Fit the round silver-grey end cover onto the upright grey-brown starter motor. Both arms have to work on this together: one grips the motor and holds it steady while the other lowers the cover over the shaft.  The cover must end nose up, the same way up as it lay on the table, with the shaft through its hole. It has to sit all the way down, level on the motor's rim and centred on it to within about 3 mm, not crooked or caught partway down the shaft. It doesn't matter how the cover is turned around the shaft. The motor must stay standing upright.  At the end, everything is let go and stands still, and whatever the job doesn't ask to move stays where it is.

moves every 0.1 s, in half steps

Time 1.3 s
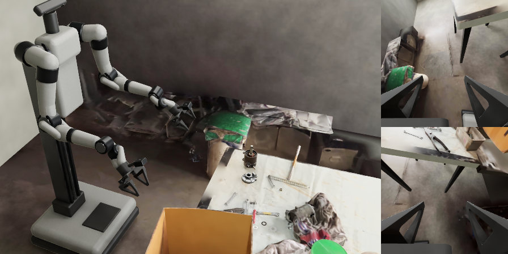C533 R452796575565565461464481409089e346745629 L503800706573567485460523411090e392745742

R505496517503492501500 L489496494496508500500
R512492538503486501500 L476494490493514499500
R519486559505478502500 L462494488488520497500
R522488573508472503500 L452498483486526497500
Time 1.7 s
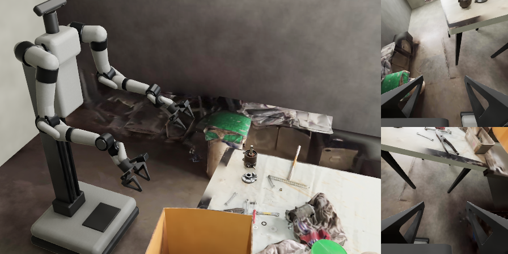C533 R453795581568566468473482406089e345744629 L500797704572564475453519414090e389746746

R516488558507476501500 L459502489488522498500
R515486557505478502500 L461498490488520498500
R519484566507474501500 L458490483486524497500
R520486563507476501500 L463492490488520498500
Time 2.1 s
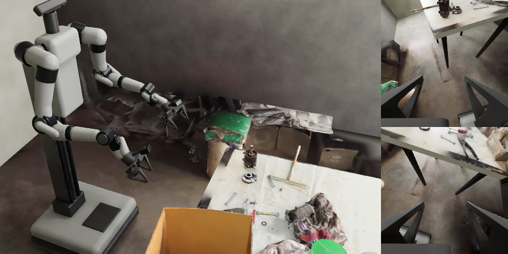C533 R457793596571569485492487401089e343743625 L491795698566559454437511423090e382746755

R519482555505478502500 L464496496490520498500
R522480562505474502500 L460490487485524495500
R520480559506476500500 L464492491488520497500
R519480555506476500500 L462496492490520498500
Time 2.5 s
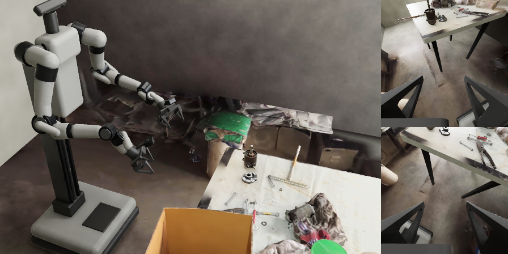C533 R460790607571570500509491401089e343741623 L483793695559552439426506433090e377745761

R520482563505474502500 L459490485486524497500
R521482561505476502500 L465490489488520497500
R520480557505476502500 L464492491490520498500
R517482556505476502500 L462490488488522497500
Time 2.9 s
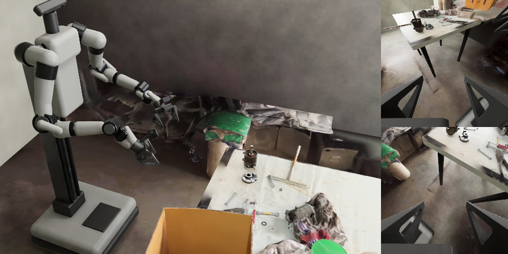C533 R463787619569571515527495404089e346738620 L476790691549545425416502446090e375744765

R516484554505478502500 L467490490488520497500
R510492528503488501500 L482498499494510500500
R509494522502492499500 L486500502496508500500
R510494528503490501500 L482500499495510498500
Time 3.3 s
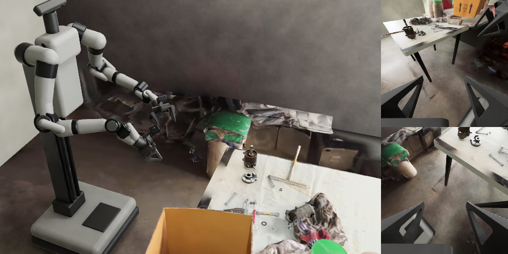C533 R465786626566571523535498406089e348736618 L471788689542539418411501454090e374743766

R511492532503488501500 L482502499496510500500
R512490523502490499500 L486502502496506500500
R510490519502492499500 L489500500496506500500
R509492522502492499500 L490502502
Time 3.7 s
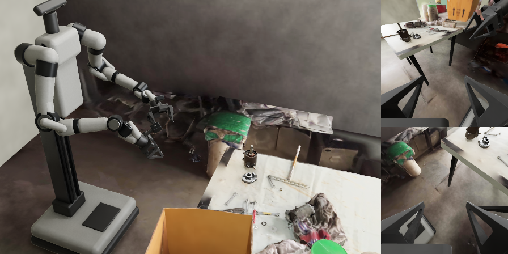C533 R465785630564572528541500409089e350735618 L468788688538536415409500459090e373743767

R511492521502492499500 L490502502497504499500
R510492519501492497500 L489500500497506499500
R512490519501492497500 L492500501497506499500
R509494516 L495504504
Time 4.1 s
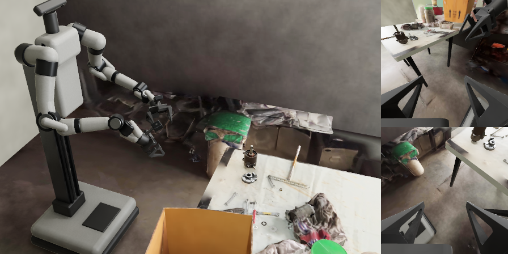C533 R466785632562572532545501411089e351734617 L467787687535534413407500463090e373742768

R508494510 L500504504
R507494506 L500502504
R507494506 L500502504
R507494506
R504496505
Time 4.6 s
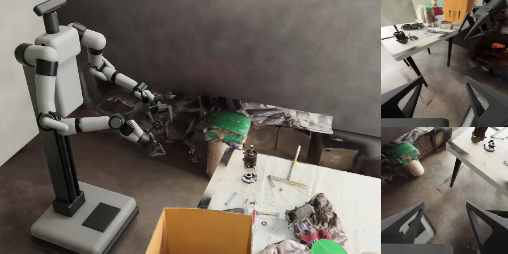C533 R467784633562571532545501411089e351734617 L467787688535534413407500463090e373742768

R503498503
hold
B505501501
B510501501
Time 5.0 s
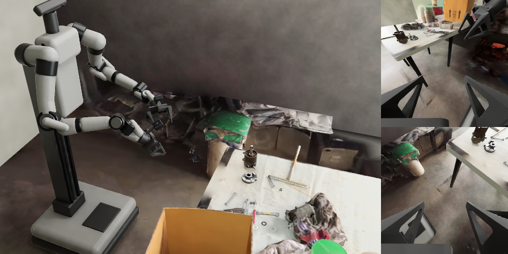C533 R467784633562571532545500411089e352734617 L467787688535534413407500463090e373742768

B515502500
B518502500
B519503500
B519503500
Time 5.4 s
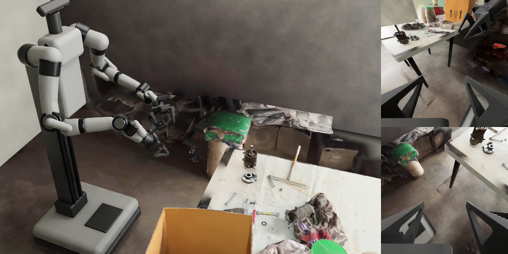C533 R471784632563571532545500411089e356734616 L471787687535534413407500463090e377742766

B519503500
B519503500
B519503500
B519503500
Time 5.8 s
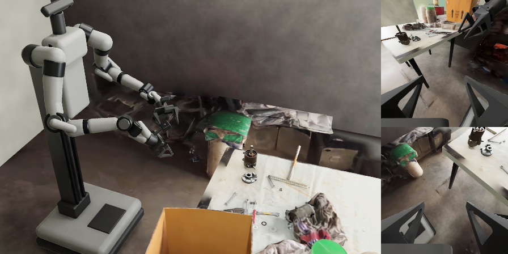C533 R476784631563571532545500411089e361734615 L476787685535534413407500463090e382742765

B519503500
B519503500
B519503500
B519503500
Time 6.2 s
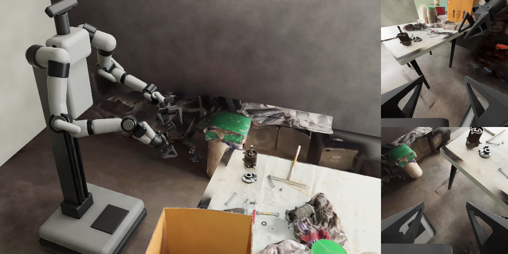C533 R481784629563571532545500411089e366734613 L480787684535534413407500463090e386742764

B519503500
B519503500
B519503500
B519503500
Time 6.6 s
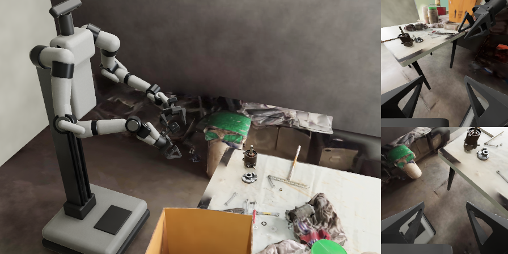C533 R486784628563571532546500411089e370734612 L485787682535534413407500463090e391742762

B519503500
B519503500
B519503500
B519503500
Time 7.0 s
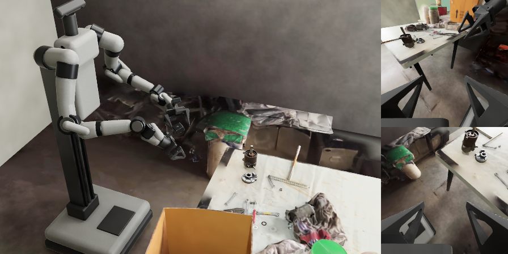C533 R491784626563571532546500411089e375734611 L490787681535534413407500463090e396742761

B519503500
B519503500
B520503500
B520503500
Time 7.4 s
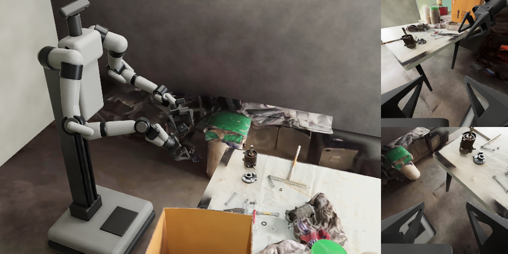C533 R495784625563571532546500411089e379734609 L494787680535534413407500463090e400742760

B520503500
B519503500
B519503500
B519503500
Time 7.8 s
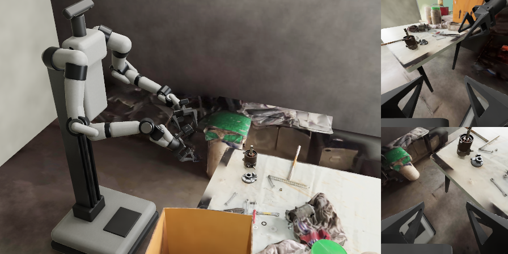C533 R500784624563571532546500411089e385734608 L500787678535534413407500463090e406742758

B519503500
B519503500
B519503500
B519503500
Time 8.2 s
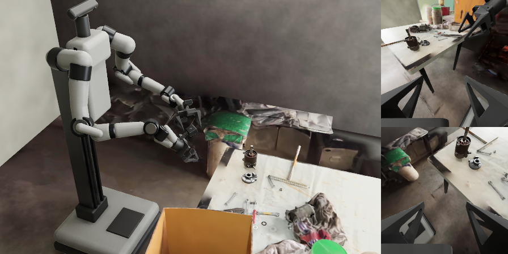C533 R505784622563571532546500411089e390734606 L504787677535534413407500463090e410742757

B519503500
B519503500
B519503500
B519503500
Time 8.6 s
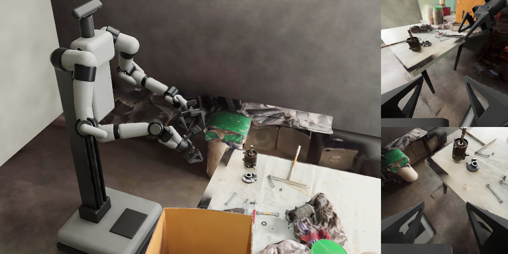C533 R510784621563571532546500411089e394734605 L509787676535534413407500463090e415742755

B519503500
B519503500
B519503500
B519503500
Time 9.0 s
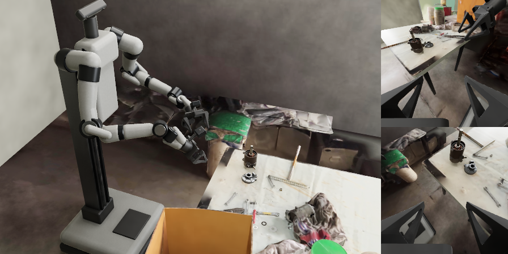C533 R515784620563571532546500411089e399734604 L514787674535534413407500463090e420742754

B520503500
B520503500
B520503500
B519503500
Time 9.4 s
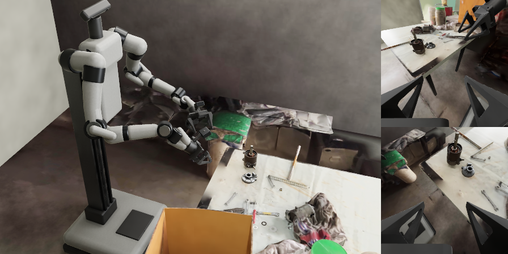C533 R519784618563571532546500411089e403734602 L518787673535534413407500463090e424742753

B519503500
B519503500
B519503500
B519503500
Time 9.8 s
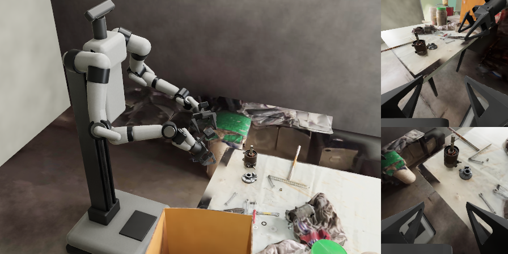C533 R524784617563571532546500411089e408734601 L523787672535534413407500463090e429742751

B519503500
B519503500
B519503500
B519503500
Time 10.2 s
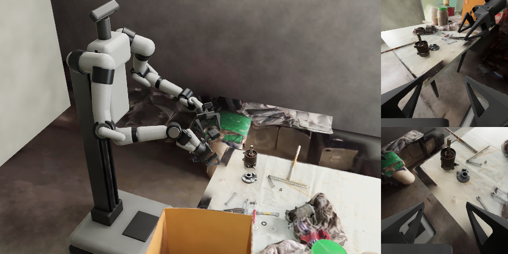C533 R529784615563571532546500411089e414734600 L528787670535534413407500463090e435742750

B519503500
B519503500
B519503500
B519503500
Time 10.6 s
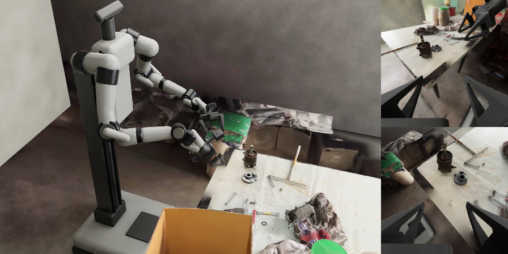C533 R533784614563571532546500411089e418734598 L533787669535534413407500463090e439742749

B519503500
B519503500
B519503500
B520503500
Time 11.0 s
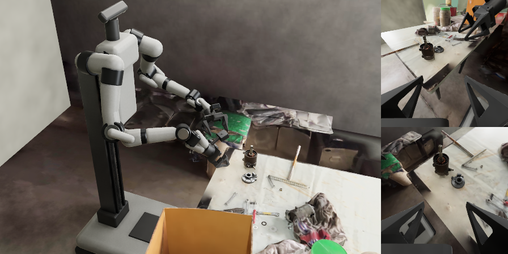C533 R539784613563571532546500411089e423734597 L538787667535534413407500463090e444742747

B520503500
B519503500
B519503500
B519503500
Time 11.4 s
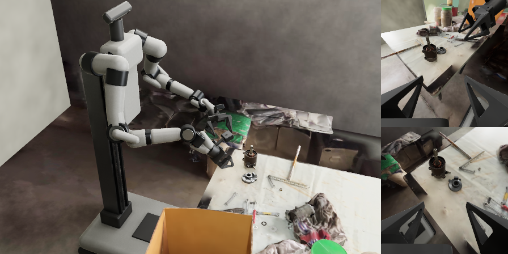C533 R544784611563571532546500411089e428734595 L543787666535534413407500463090e449742746

B519503500
B519503500
B519503500
B519503500
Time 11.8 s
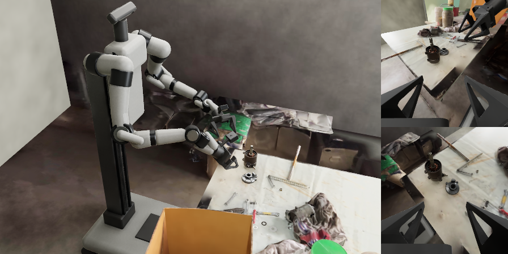C533 R548784610563571532546500411089e433734594 L548787665535534413407500463090e454742744

B519503500
B520503500
B520503500
B520503500
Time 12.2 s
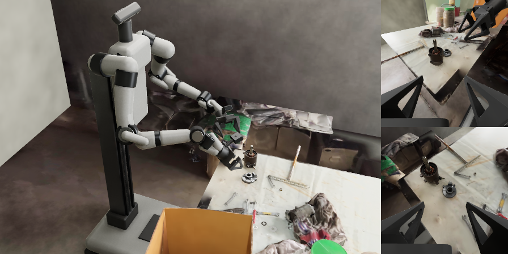C533 R553784608563571532546500411089e438734593 L553787663535534413407500463090e459742743

B519503500
B519503500
B519503500
B519503500
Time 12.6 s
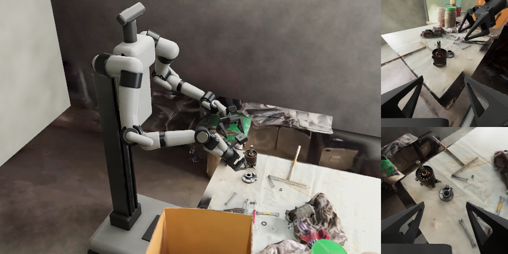C533 R558784607563571532546500411089e442734591 L557787662535534413407500463090e463742742

B514502500
B509502500
hold
hold
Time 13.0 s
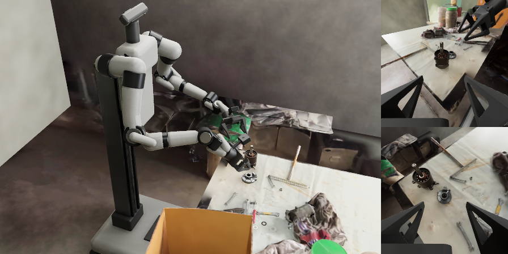C533 R561784606563571532546500411089e445734591 L560787661535534413407500463090e466743741

hold
hold
R506514504500500500494 L507508486496500500500
R512528508500500500494 L514516472490500498500
R520544516500500500482 L522522454485500495500
